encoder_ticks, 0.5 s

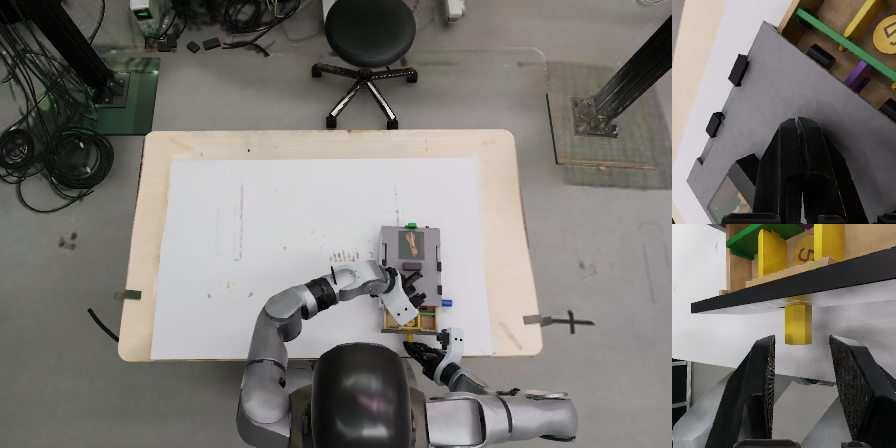R joints -8 -71 85 -11 102 -31 17, 128 -140 42, 55 57 -61, -1 -72 -69, 29. L joints -67 8 -76 35 16 -12 -39, 241 -142 81, -1 -64 -77, -46 69 -56, 0. Camera 65 38 1115, 31 -1 -95, -1 -100 1
1960,1244,3018,1922,3212,1696,2242,29,1286,2143,1185,2442,2228,1916,1599,0

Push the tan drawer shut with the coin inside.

1955,1245,3014,1922,3211,1697,2241,26,1292,2142,1175,2451,2228,1921,1587,0
